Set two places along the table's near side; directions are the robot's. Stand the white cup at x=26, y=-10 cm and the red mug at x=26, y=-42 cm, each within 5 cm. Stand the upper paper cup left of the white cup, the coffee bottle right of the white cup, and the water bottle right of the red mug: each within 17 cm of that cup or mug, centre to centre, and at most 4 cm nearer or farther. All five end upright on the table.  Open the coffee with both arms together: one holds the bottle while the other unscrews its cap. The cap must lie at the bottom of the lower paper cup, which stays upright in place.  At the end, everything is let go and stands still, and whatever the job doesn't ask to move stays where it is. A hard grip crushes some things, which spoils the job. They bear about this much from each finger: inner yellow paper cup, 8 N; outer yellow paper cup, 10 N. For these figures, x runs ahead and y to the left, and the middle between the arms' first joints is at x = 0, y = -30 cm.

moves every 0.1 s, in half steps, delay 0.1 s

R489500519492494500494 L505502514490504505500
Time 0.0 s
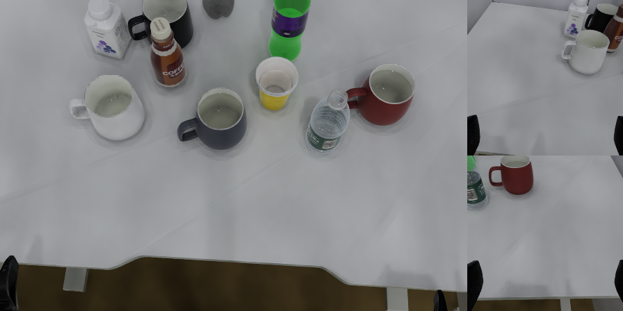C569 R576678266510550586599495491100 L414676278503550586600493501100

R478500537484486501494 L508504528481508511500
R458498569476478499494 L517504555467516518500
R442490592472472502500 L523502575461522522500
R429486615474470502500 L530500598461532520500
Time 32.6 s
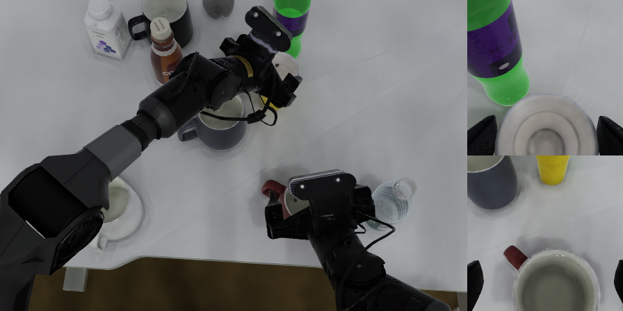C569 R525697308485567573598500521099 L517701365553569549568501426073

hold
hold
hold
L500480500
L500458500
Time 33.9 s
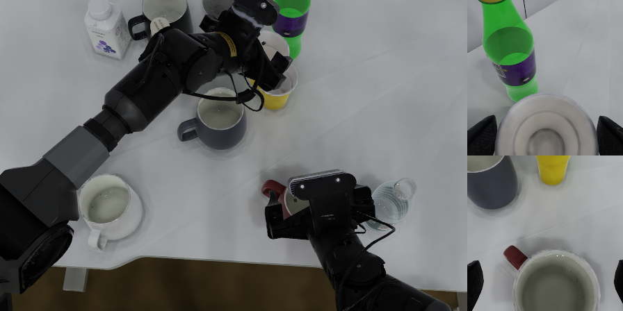C569 R525697308485567573598500521099 L505679359550570551572500430073

L353496463504476498500
L355502461504474498500
L357512457504474498500
L359518455502472498500
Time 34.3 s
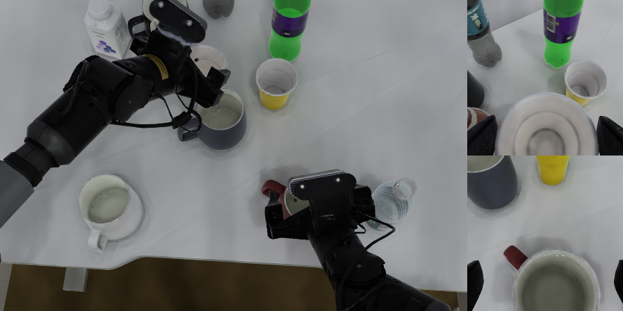C569 R525697308485567573598500521099 L484678352543570557579501439073

L361524450502472500500
L361528448504470500500
L364534446504470498500
L366538444504468498500
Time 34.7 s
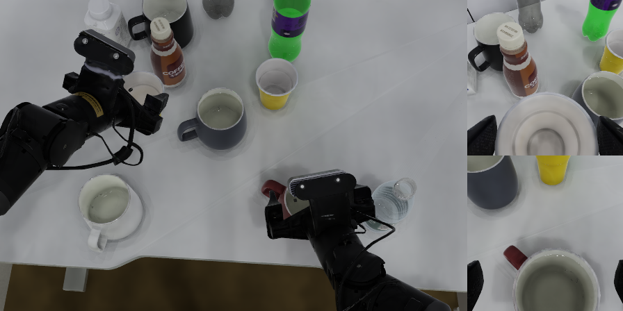C569 R525697308485567573598500521099 L460681342534570563588501452073

L370544438502466498500
L374546434502466498500
L379552427502464500500
L385556423504464500500
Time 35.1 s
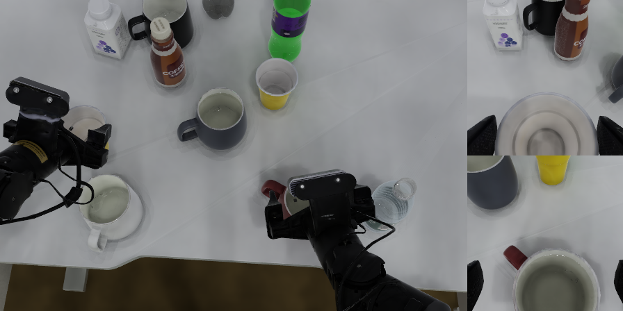C569 R525697308485567573598500521099 L436689329520569569596500472073

L395564420504464500500
L403570418502466500500
L426568432502472500500
L445564445502478500500
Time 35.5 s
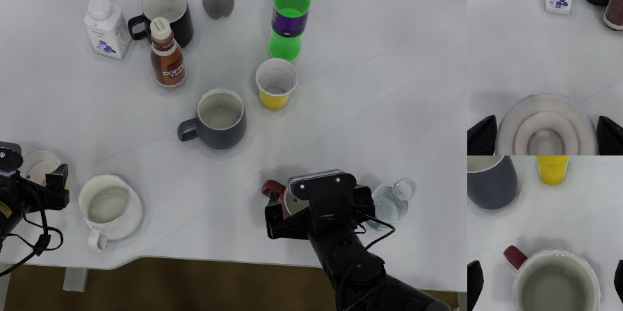C569 R525697308485567573598500521099 L421698316507569572599501489073

L468550470504486500500
L481540485504492500500
L490528497
L494522500
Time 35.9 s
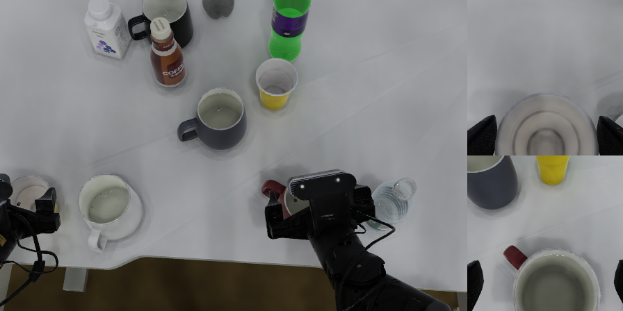C569 R525697308485567573598500521099 L416706310502568573600501496073

L496514502
L496510500
L498510500
L498512500
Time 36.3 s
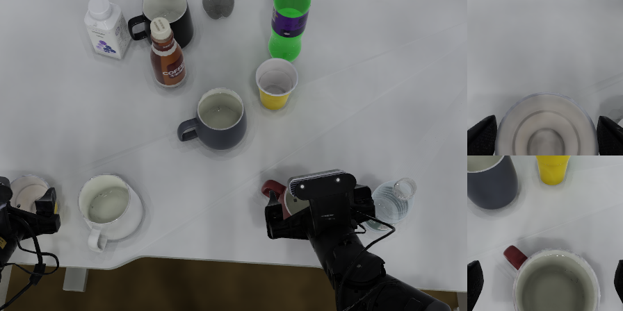C569 R525697308485567573598500521099 L416706310502566575600501496073

L496512500
L496512500
L498508498
L498504500
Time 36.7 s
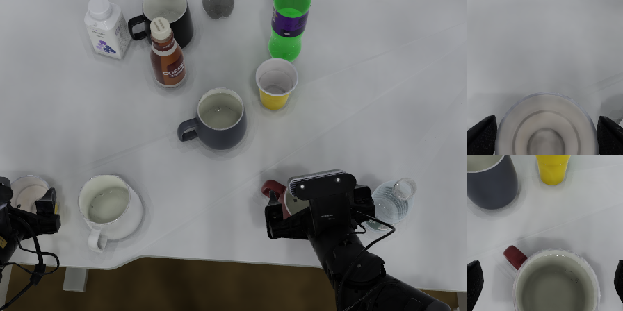C569 R525697308485567573598500520099 L416707311502567575600501497073

L500504498
hold
hold
hold
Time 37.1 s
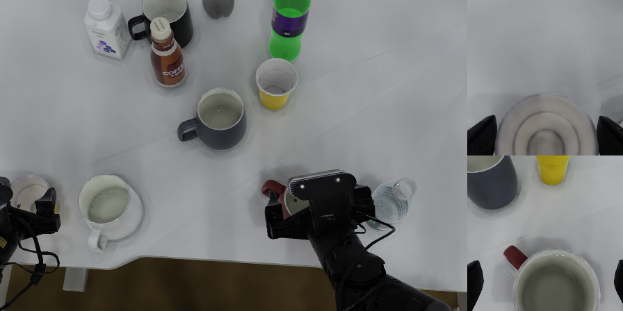C569 R525697308485567573598500520099 L416707311502566575600501497073

hold
L500502498498500500515
L500502498498500500515
L500500500498500500509
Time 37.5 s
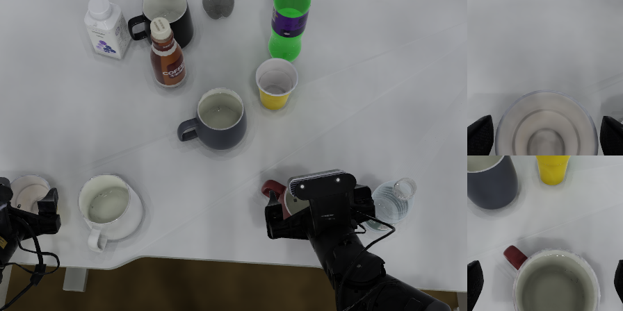C569 R525697308485567573598500520099 L416707310502567575600501497083

hold
hold
hold
L500480502
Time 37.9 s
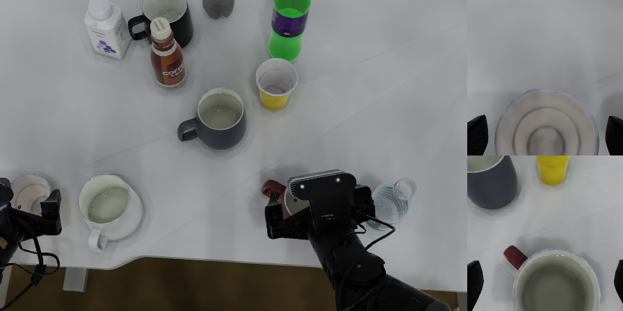C569 R525697308485567573598500520099 L416708310502567574600501497087

L500462502
L513448519508506502500
L526442536516514503500
L554446571518524503500
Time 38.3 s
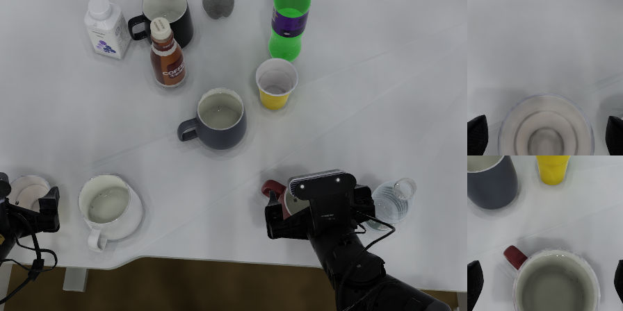C569 R525697308485567573598500520099 L417704311502568573600501496087

L578452599520532503500
L598460620522536501500
L606466628522536499500
L612472627524534495500
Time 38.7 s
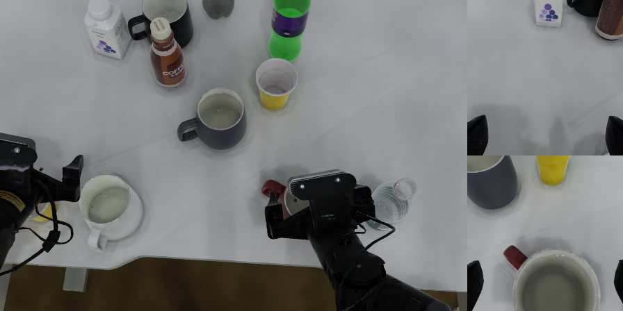C569 R525697308485567573598500520099 L431699329516563576597504477087

L616476625526532492500
L618480621527530488500
L615482617527530486500
L596486598523524485500
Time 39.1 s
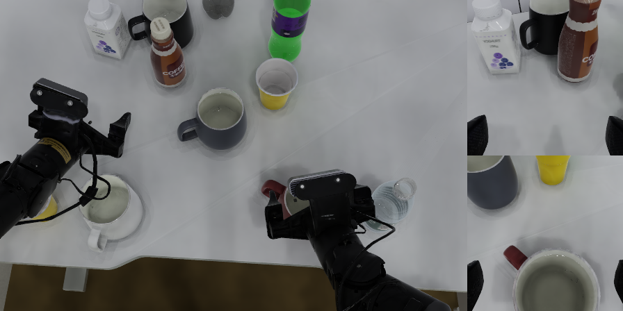C569 R525697308485567573598500520099 L448699349531554578592504462087

L579490579519520487500
L555492555513514489500
L541492540511510491500
L525488522510506493500
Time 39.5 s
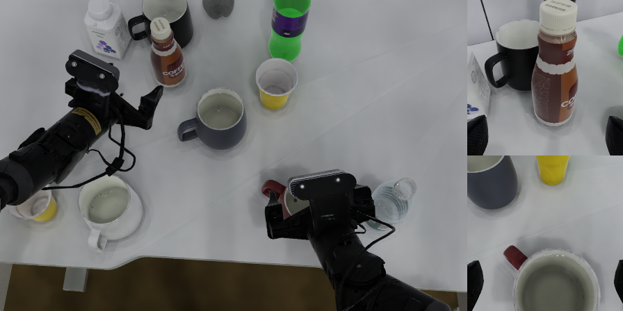C569 R525697308485567573598500520099 L457700359539548578589502455087

L517486513508504496500
L512484505506502496500
L510482505506502496500
L510482503506502496500
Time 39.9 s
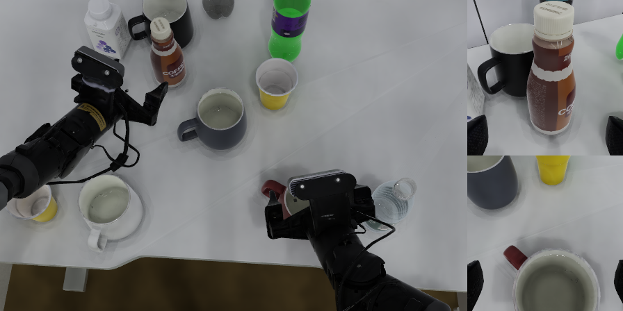C569 R525697308485567573598500520099 L459701361540547578588502453087

L510482503506502496500
L508486503506502498500
L506488502
L502492502
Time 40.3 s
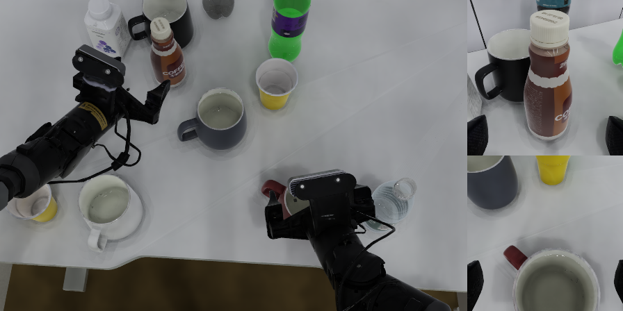C569 R525697308485567573598500520099 L460699361542545579588501453087

hold
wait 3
L507512516
L514524529
L523540547
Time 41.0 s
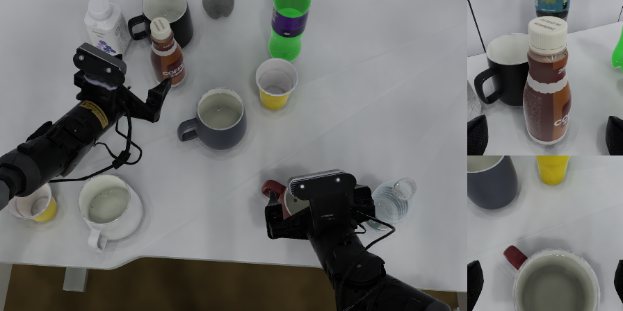C569 R525697308485567573598500520099 L461699362542544579588502452087

L527554554
L530556556
L527552554
L523544543
